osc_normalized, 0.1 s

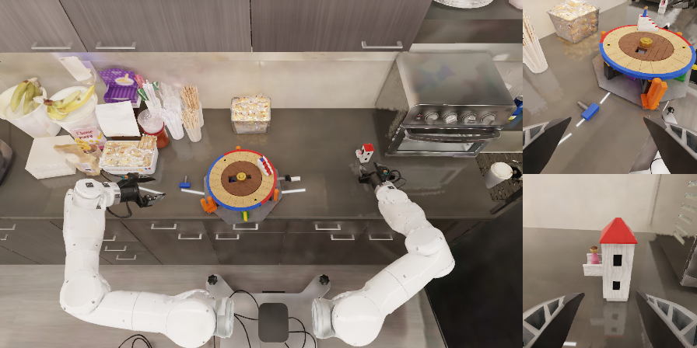R 644 -425 61, 93 12 -36, 13 -99 0, 51. L 468 423 173, 49 -62 -61, -79 -62 -1, 77. Camera -111 26 1234, 51 1 -86, 1 -100 -1

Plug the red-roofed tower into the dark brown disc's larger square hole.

[0.002, -0.013, -0.014, 0.008, -0.003, -0.007, -0.33, 0.000, 0.000, 0.000, 0.000, 0.000, 0.000, -1.00]
